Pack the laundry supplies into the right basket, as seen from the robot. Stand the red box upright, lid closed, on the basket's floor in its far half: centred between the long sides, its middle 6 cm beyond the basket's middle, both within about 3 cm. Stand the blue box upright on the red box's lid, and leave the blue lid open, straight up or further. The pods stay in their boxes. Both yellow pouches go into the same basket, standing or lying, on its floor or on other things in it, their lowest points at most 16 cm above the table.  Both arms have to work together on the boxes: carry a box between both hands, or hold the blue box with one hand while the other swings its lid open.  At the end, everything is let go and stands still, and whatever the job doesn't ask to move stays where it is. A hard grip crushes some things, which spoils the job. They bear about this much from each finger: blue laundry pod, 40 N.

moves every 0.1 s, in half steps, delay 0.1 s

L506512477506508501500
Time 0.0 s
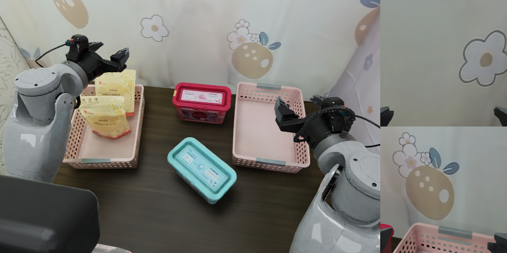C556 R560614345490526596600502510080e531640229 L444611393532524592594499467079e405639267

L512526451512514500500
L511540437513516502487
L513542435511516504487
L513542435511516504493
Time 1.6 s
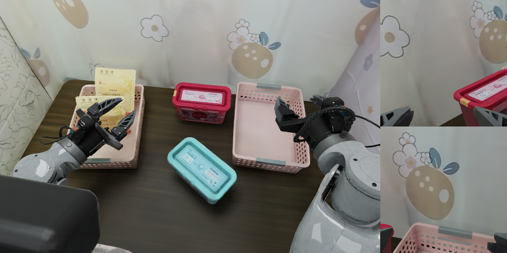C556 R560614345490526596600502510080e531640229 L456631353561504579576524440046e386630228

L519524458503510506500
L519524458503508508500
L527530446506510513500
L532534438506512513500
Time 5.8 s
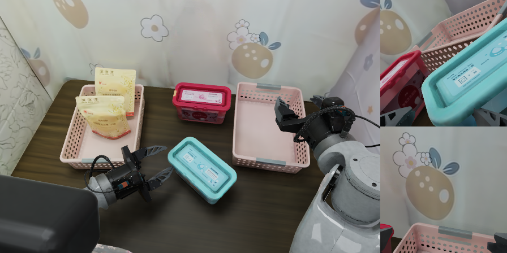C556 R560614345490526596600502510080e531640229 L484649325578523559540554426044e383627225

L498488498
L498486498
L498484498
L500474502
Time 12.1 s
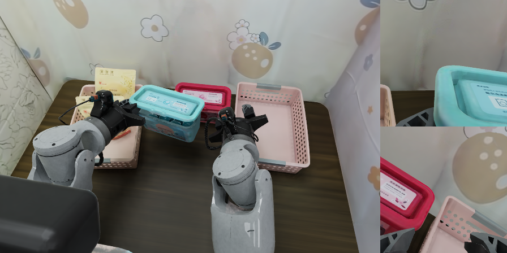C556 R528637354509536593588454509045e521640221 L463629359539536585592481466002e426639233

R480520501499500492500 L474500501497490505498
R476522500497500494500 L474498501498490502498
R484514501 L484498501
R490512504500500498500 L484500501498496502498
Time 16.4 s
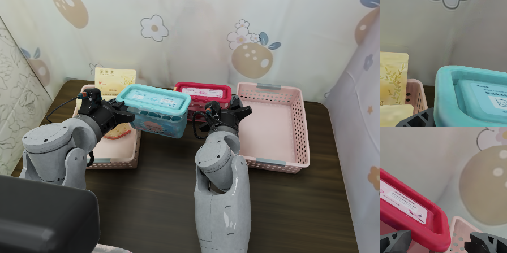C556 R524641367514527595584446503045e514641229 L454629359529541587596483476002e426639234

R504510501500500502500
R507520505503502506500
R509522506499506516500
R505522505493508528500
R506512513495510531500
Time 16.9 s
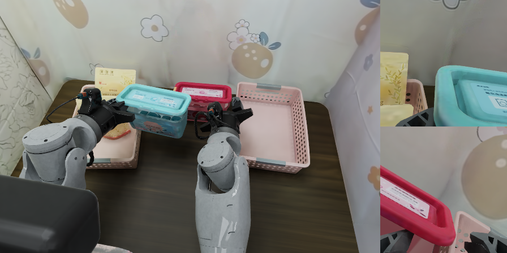C556 R525645368513530595590456501045e511641231 L454629359529541587596483476002e426639234

R505508517495512531500
R505516519495512529500
R506520521495510529500
R508524521493512532500
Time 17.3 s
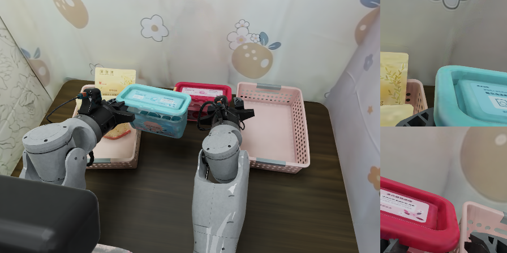C556 R526647372513535593596474496045e505641236 L454629359529541587596483476002e426639234

R504510513497508519500e499498518 Le502498498
R502510514497508517500e503500518
R504512510498504511493e508500511 Le502498498
R502514514497508517493
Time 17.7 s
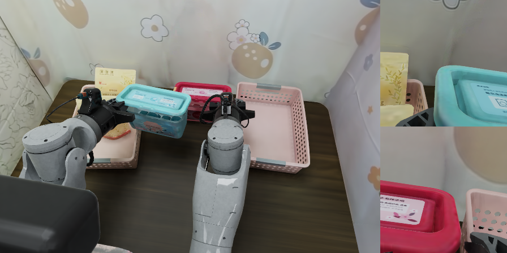C556 R526650375513540591599489491044e503640240 L454629359529541587596483476002e426639234

R504514510498506513500e502500512 Le502500498
R501504506e517502503 Le502500498
R504514510496506511500
R503516516497506515462
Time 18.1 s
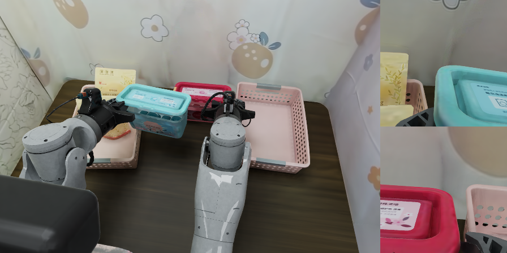C556 R527652376513542590599497487039e504640243 L454628359529541587596483476002e426639233

R501510520500504510462
R504508513502504510477
R501504508502504514500e507500505
R500504502502502514500e510502500
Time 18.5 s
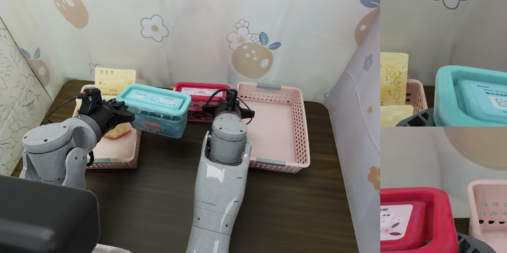C556 R527654380511543590598508484004e502639246 L454628359529541587596483476002e426639233

R502504500500502512500
R502506500501504516497
R500504500502502512497e508502499 Le500500498
R502504500502504512497
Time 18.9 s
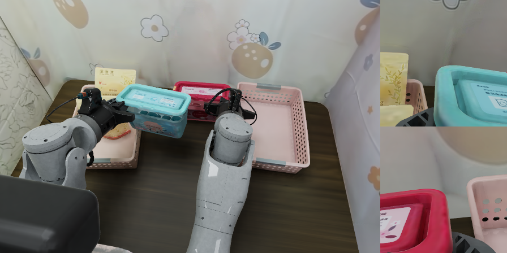C556 R527654380509543590597516483004e503639247 L454628359529541587596483476002e426639233

R506500497500502512497
R510494496500502514497
R510478498501502508497
R504464501e513502506
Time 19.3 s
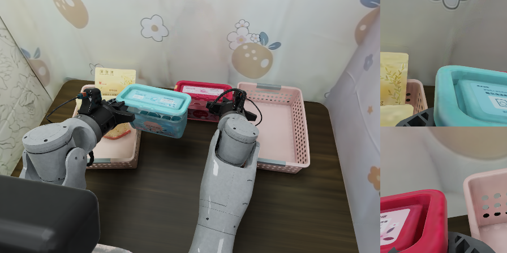C556 R528653379507543590595523482004e504639247 L454629359529541587596483476002e426639233

R498444502e516500509
R500436502
R499454504
R501478504
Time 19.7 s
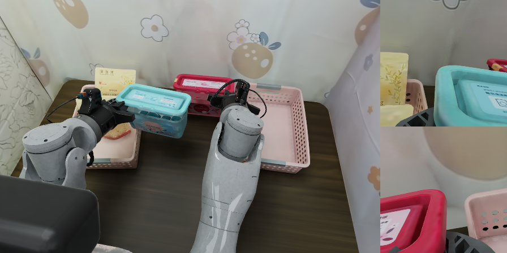C556 R528644379507543590595524482004e505639248 L454629359529541587596483476002e426639233

R498496502
R498494502
R498494502
R498496502
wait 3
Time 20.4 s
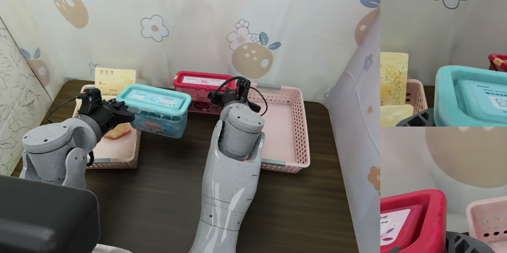C556 R528643379507542590595524482004e505639249 L454629359529541587596483476002e426639233

hold
R504474497507502503497
R508450497511504504497
R536438488517506503497
R561436479519508505497
R577456476514508502497
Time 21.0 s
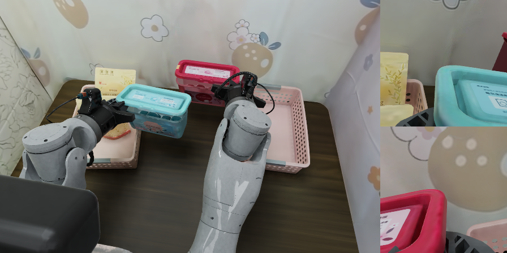C556 R532632378508533594594529482004e505639249 L454629359529541587596483476002e426639233

R573474479508506499497e541506489
R570484480504506499497e543506490
R570488480
R571494479
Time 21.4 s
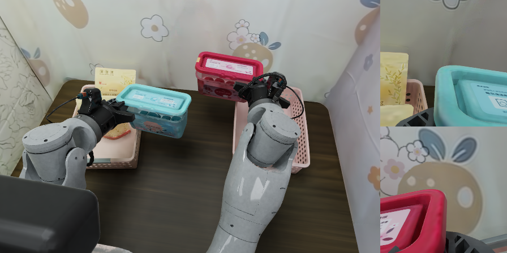C556 R546626375511527596593531480004e512640247 L454629359529541587596483476002e426639233

R574492481499502496497
R574494483
R574498483497502496497
R572500483
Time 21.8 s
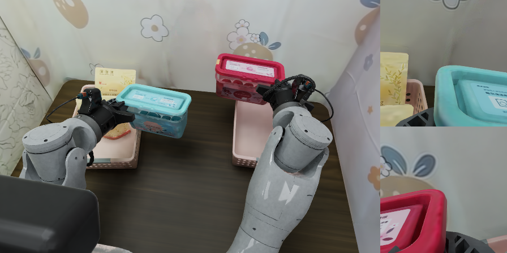C556 R560625371512527595593530480004e520640247 L454629359529541587596483476002e426639233

R564502485495500497497
R552504487495500497497
R545504490
R533504492498500498497
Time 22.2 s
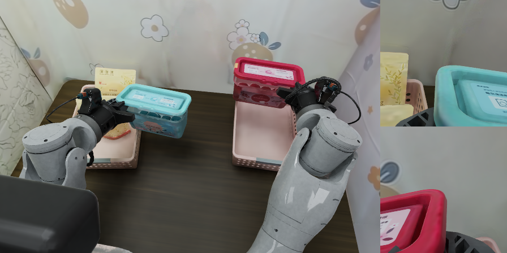C556 R571625368513529595594528479004e528639246 L454629359529541587596483476002e426639233

R529502493e533494490
R521502494e530496489
R517510495495500497497
R513512496
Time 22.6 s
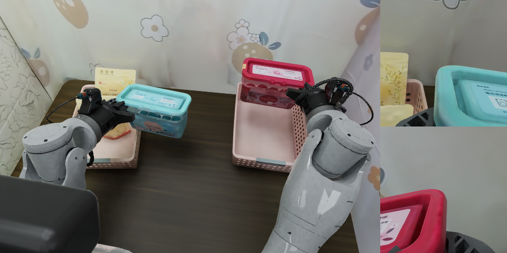C556 R576625367513530595594527479004e533639245 L454629359529541587596483476002e426639233

R513510496
R513508496498500498497
R513508496
R513510494496500499497
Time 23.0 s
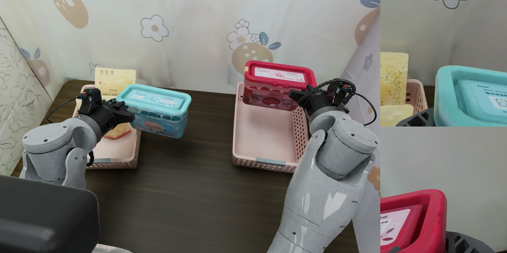C556 R578626367513531594594526479004e535638244 L454629359529541587596483476002e426639233

R511508494e522496486
R508506497e518496487
R504508497
R502506498
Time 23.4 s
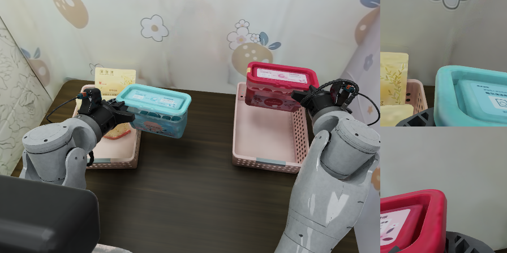C556 R579626367513532594594525479004e538637243 L454629359529541587596483476002e426639233

R502504498
R504504497
R502504498
hold
hold
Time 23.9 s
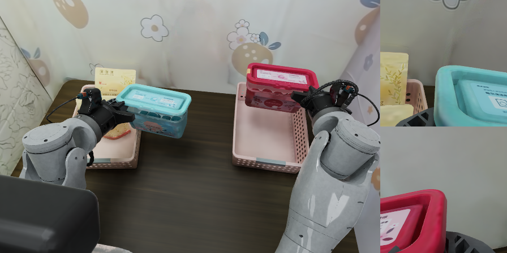C556 R579627366513532594594525478004e538637243 L454629359529541587596483476002e426639233

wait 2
R502522502496500501497
R503542506494498501497
R501558508490496504497
R501566508489496504497
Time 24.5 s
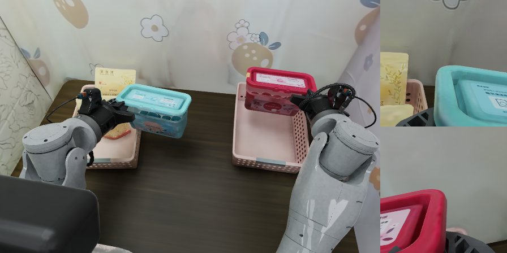C556 R580633367512535593594525478004e538637242 L454629359529541587596483476002e426639233

R502566510489498504497
R502564510490498504497
R501552508494498503497e517494495
R501546504e517494491
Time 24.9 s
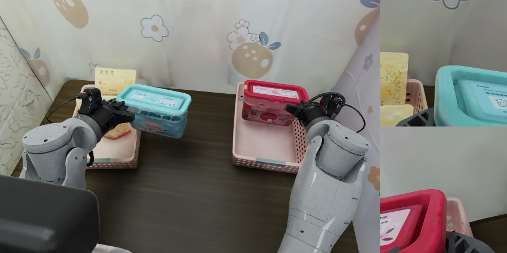C556 R580646369509542590594527478004e540637242 L454629359529541587596483476002e426639233

R500538500
R498532498
R498520500
R498516500
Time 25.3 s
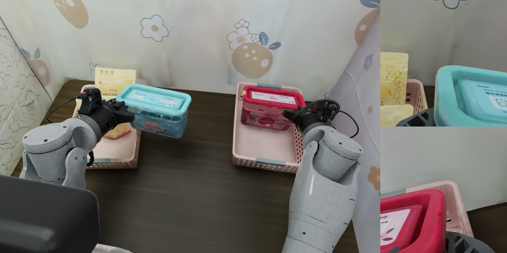C556 R580653369509543590594527478004e541636241 L454629359529541587596483476002e426639233

R498508500498498500519
R498508498498498500519
R500506500498500500514
hold
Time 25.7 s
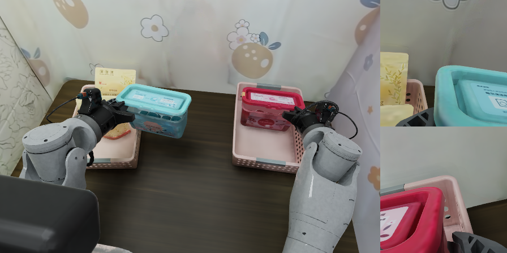C556 R580654369508543590594527479021e542636241 L454629359529541587596483476002e426639233

R498496488
R495488474
R490476455500500486500
R484472444497498472500
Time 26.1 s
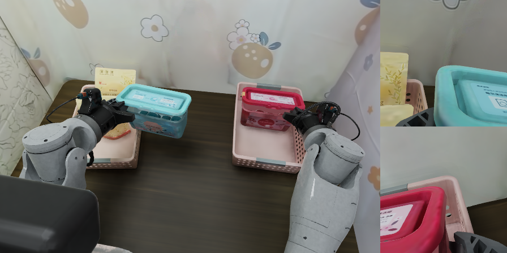C556 R580651366509543590595525479022e541636237 L454629359529541587596483476002e426639233

R479466437495496472500
R478460433496496476500
R482456456496496478500e520486452
R484456480495496481500e527486479
